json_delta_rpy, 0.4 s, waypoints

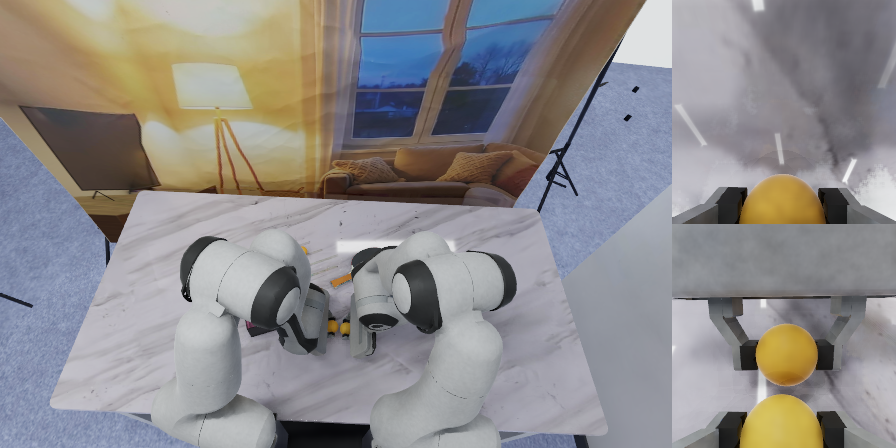R 313 -50 28, -2 63 -77, 100 2 -1, 39. L 315 -3 31, 1 -64 -77, 100 0 1, 39. Camera -106 -9 1217, 57 1 -82, 5 -100 2

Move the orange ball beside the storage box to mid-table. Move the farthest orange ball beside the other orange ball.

{"right": {"position": {"x": -0.3, "y": -8.1, "z": -6.4}, "rotation": {"roll": -1.8, "pitch": -0.6, "yaw": -0.7}, "grip": 0.48}, "left": {"position": {"x": -3.1, "y": 3.6, "z": -8.4}, "rotation": {"roll": 1.9, "pitch": 0.5, "yaw": 0.0}, "grip": 0.47}}
